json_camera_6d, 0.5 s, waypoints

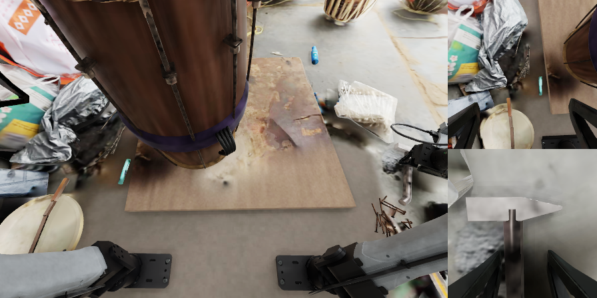R 600 49 580, 10 22 97, 90 40 -19, 52. L -389 -88 300, -1 0 100, 100 3 1, 98. Camera 550, 0 -46 -89
{"right": {"position": [0.600, 0.049, 0.580], "rotation": [0.433, -0.888, 0.152, 0.895, 0.405, -0.186], "gripper": 0.052}, "left": {"position": [-0.389, -0.088, 0.300], "rotation": [0.030, -1.000, -0.001, 0.999, 0.030, 0.011], "gripper": 0.098}}

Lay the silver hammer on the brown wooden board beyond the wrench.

{"right": {"position": [0.600, 0.049, 0.580], "rotation": [0.435, -0.887, 0.152, 0.894, 0.406, -0.188], "gripper": 0.009}, "left": {"position": [-0.389, -0.088, 0.300], "rotation": [0.031, -1.000, -0.002, 0.999, 0.031, 0.011], "gripper": 0.098}}
